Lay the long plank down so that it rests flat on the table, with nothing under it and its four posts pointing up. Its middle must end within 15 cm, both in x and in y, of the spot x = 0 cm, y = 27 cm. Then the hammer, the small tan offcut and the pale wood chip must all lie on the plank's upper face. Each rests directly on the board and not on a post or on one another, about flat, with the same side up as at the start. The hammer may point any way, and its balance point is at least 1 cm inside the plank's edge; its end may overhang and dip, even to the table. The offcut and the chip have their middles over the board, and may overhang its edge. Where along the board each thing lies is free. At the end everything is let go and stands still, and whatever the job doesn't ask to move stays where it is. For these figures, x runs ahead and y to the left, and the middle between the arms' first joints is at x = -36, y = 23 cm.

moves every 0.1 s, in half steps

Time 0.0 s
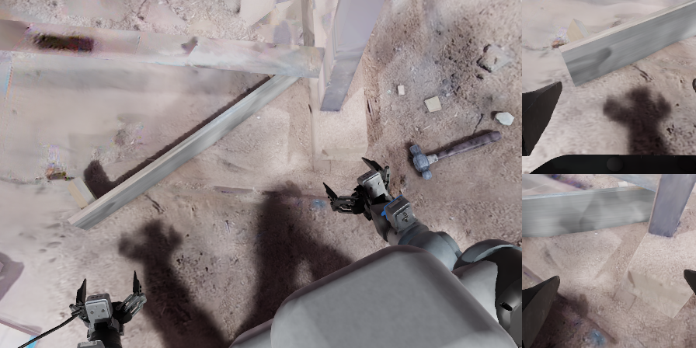C578 R543804317456558569584498555102e627726198 L422801261487557581599500516102e469720128

L486512524487494495500
L472522547476486490500
L479500552487492495500
L481504551486492492500
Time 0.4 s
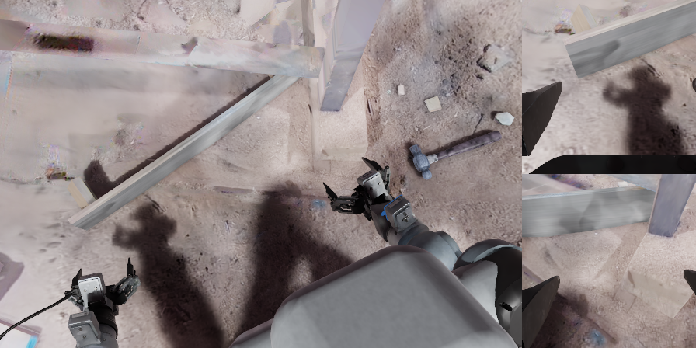C578 R543804317456558569584498555102e627726198 L418804267485566573597498522102e465726133

L473522551474486489500
L476506553485492494500
L478506554485492494494e399510552
L471526549474486489494e312460568
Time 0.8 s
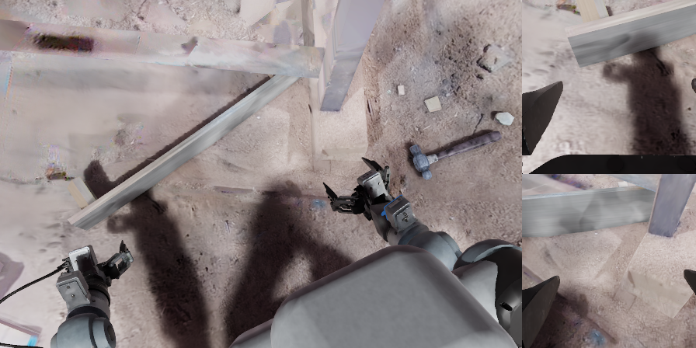C578 R543804317456558569584498555102e627726198 L413809276484579559594494534099e449733146

L476512544483494495495
L476520538478494495500e368456580
L474530548472486489500e356452614
L466510542482492497500
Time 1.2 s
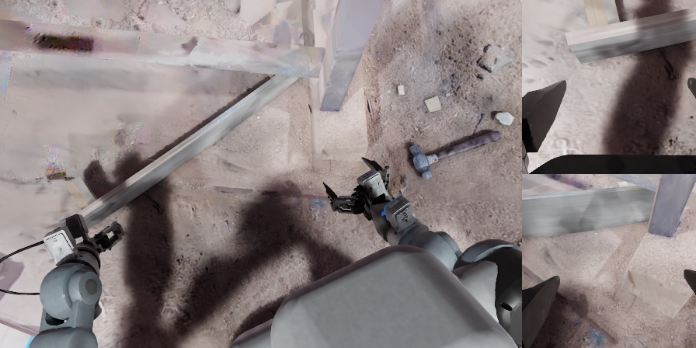C578 R543804317456558569584498555102e627726198 L408812285486588545591494541096e420725164

L468514541482492497500
L472528547474488489500e421466625
L465510544482492497500e438466600
L457508541483490500494
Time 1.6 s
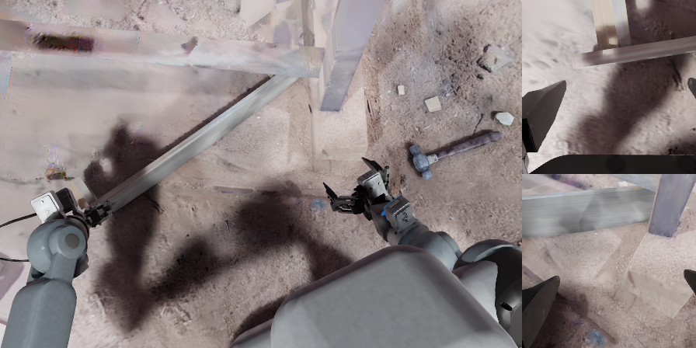C578 R543804317456558569584498555102e627726198 L403816293488595530587496549095e408720183

L476520538480488492494
L469514545481490494495e463460608
L471506525489494500500e474462565
L475506518491496501500
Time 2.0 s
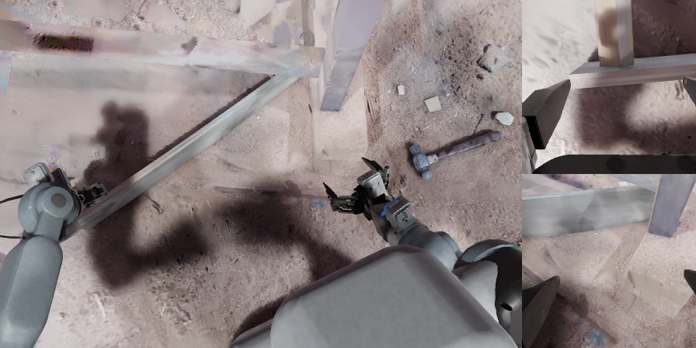C578 R543804317456558569584498555102e627726198 L400818299490597520584497554090e402715199

L485510516489496495500
L485508522491494496500e489474558
L481504516492496499500
L486504514494496500500
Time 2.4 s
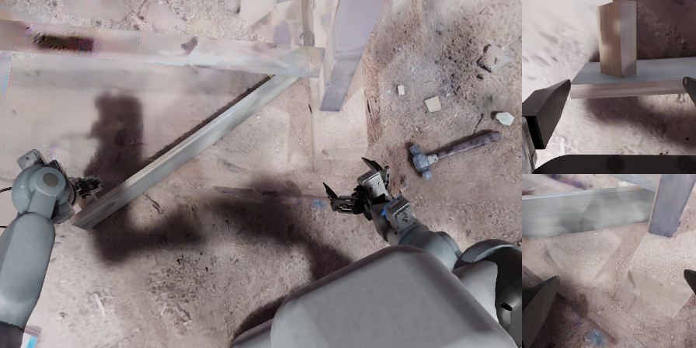C578 R543804317456558569584498555102e627726198 L397820303493599513582499557090e400711209

L490504513494496498500
L491506511494496498500e494474541
L488504513494498500500
L487502510496498500500
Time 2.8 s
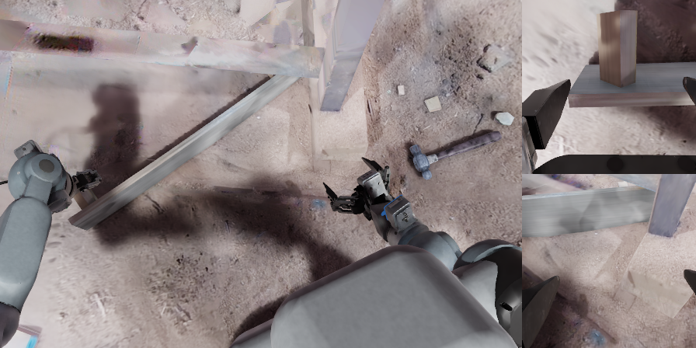C578 R543804317456558569584498555102e627726198 L396821305494599509581500559090e400707216

L494502504
Le496486509
Le497488507
hold
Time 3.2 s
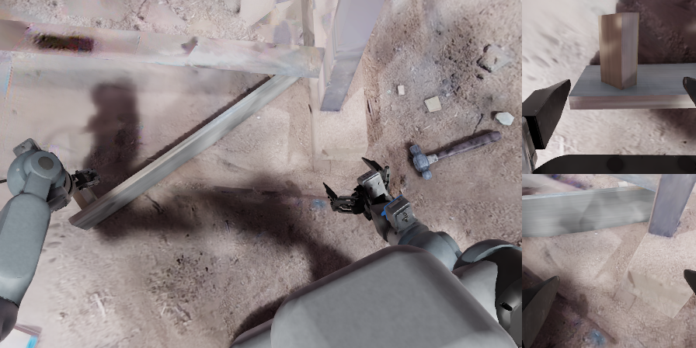C578 R543804317456558569584498555102e627726198 L396821305494599508581500559090e400706218

hold
hold
hold
hold
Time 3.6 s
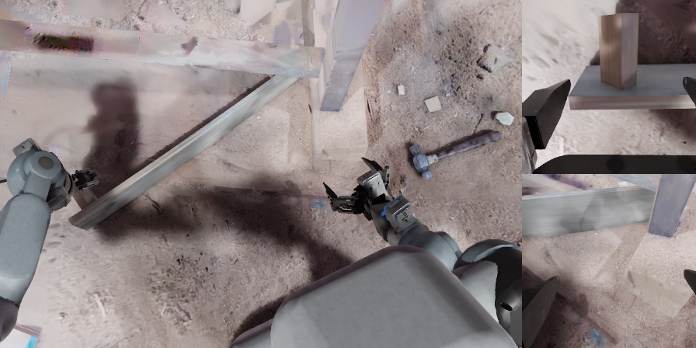C578 R543804317456558569584498555102e627726198 L396822305494600508581500559090e400706218

hold
hold
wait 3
L496528500500500500492
L493550501500500500492
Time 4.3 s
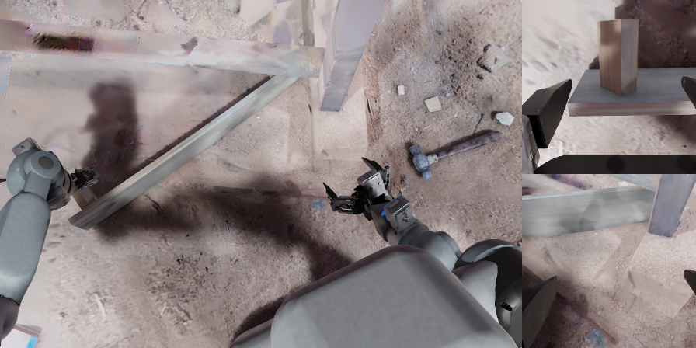C578 R543804317456558569584498555102e627726198 L395824306494599509581499559086e400706219

L494560493498500499494
L494538493e504496523
L493530495497500501492e501488524
L493526501499500502492
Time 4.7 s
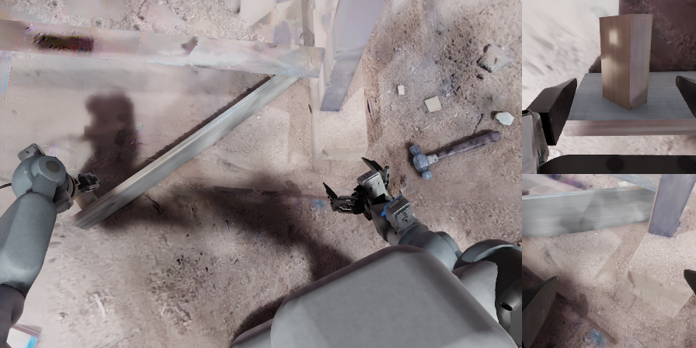C578 R543804317456558569584498555102e627726198 L394832306495600508581499559078e401707223

L497528501500500500494
L497524497
L500522496e502492522
L501520498e503486525
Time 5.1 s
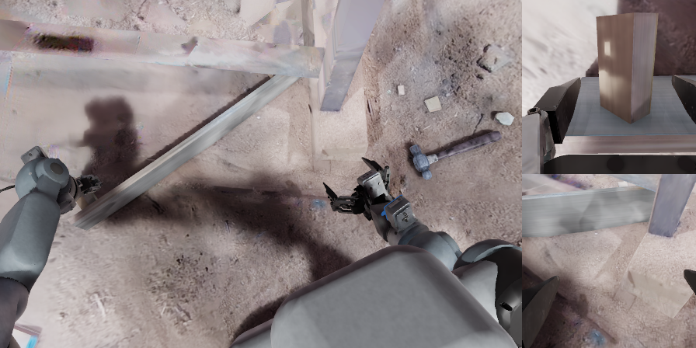C578 R543804317456558569584498555102e627726198 L394836306495600508581499559075e402708226

L496514500
L496514500
L500516500
L501512498e503492519
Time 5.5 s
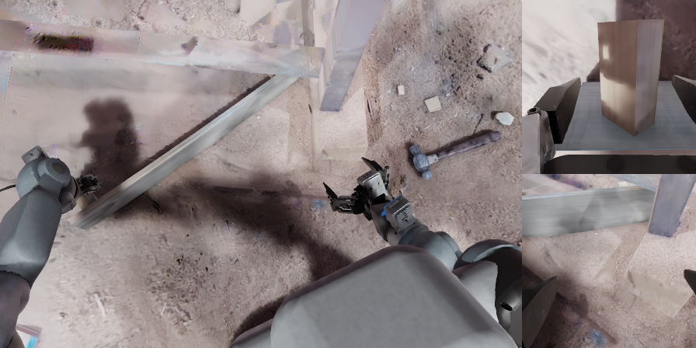C578 R543804317456558569584498555102e627726198 L394839306495600508580499559075e403707229

L502508496497500501460e500488515
L498500499499502502460
L499500502500502500460
L501500498500500500460
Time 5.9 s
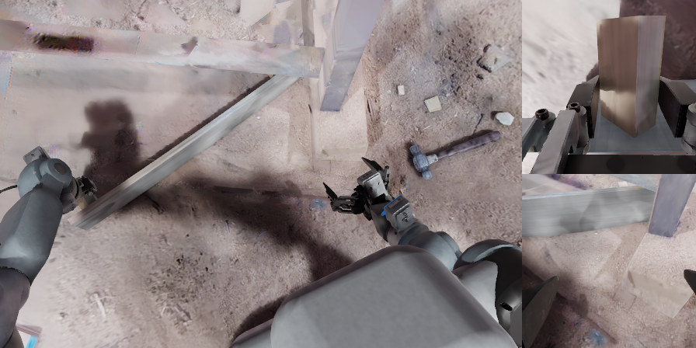C578 R543804317456558569584498555102e627726198 L394839306495600508581500559043e403706230

L501500498500500500460
L501500498500500500460
L500500500500500500460
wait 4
L492492488505500504490
L484484476510500508490
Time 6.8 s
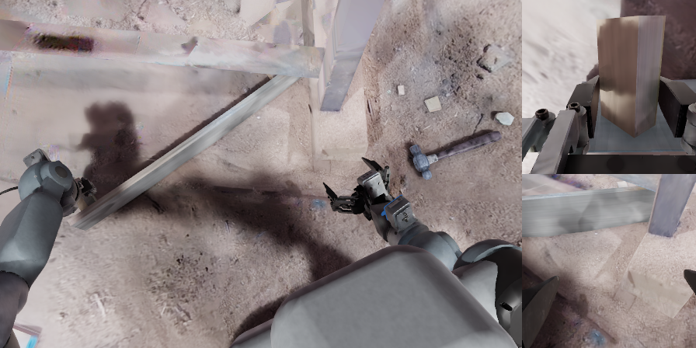C578 R543804317456558569584498555102e627726198 L392838305492599510581500559043e402705227

L476484462511500509490
L475488462514500508490
L475492462514500508490
L473492461514500508490
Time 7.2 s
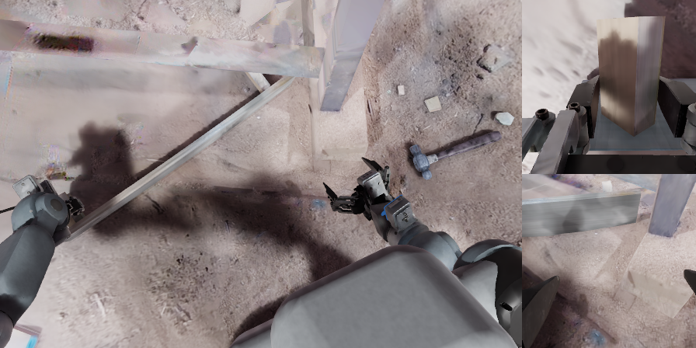C578 R543804317456558569584498555102e627726198 L385836296485597519581501559043e398701215

L472492463514502508490
L469492459514500508490
L471494460514500508490
L473494461514500508490
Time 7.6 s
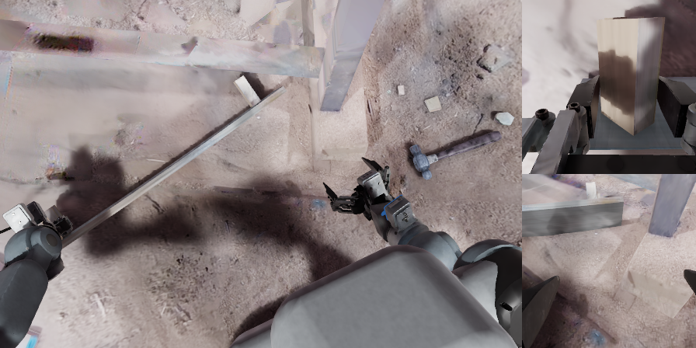C578 R543804317456558569584498555102e627726198 L378835287479593529581501559043e396698204

L479494468514500508490
L483494472514500508490
L501494477519500512490
L515496480526500517490
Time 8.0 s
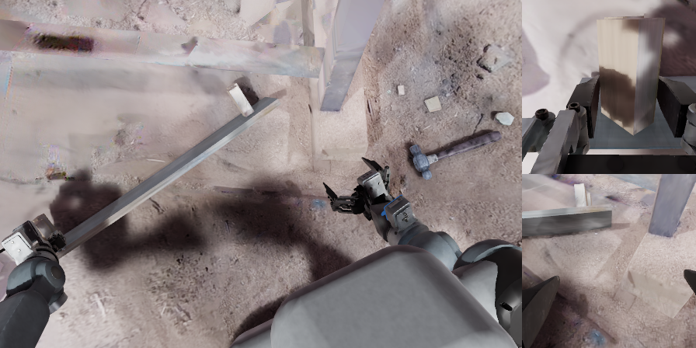C578 R543804317456558569584498555102e627726198 L375834281470587540581501559043e396697196

L527500476527500518490
L528502475526500517490
L527504476526500517490
L526506478527500518490
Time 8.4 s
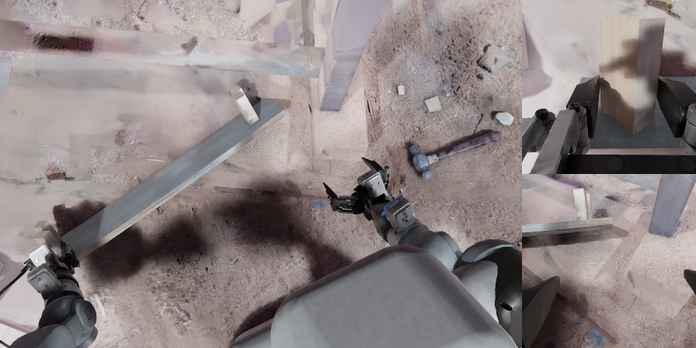C578 R543804317456558569584498555102e627726198 L379834276459572555581501559043e398701192

L524510477527500518490
L524510479527500518490e522556488
L521514480527500518490e529568486
L521518480527500518490
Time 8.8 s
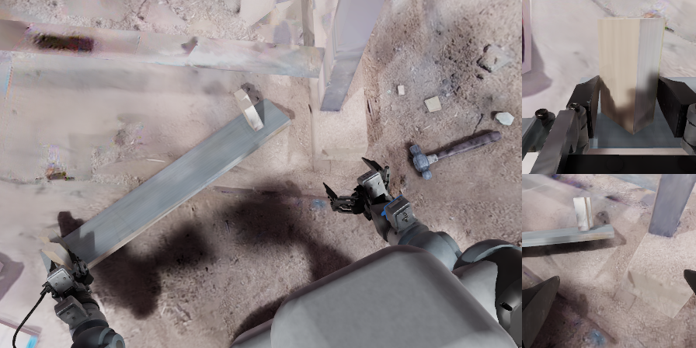C578 R543804317456558569584498555102e627726198 L383836272450554568581501559043e403713188

L518520482527500518490
L515524480529498518490
L509526471519496512490e602590403
L503528460509494506490e574556435
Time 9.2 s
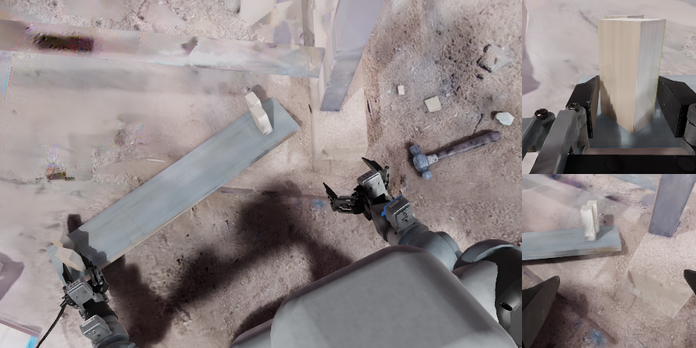C578 R543804317456558569584498555102e627726198 L388841270447539576582499557043e418730174

L499528461
L496524472
L496516483
L498516484
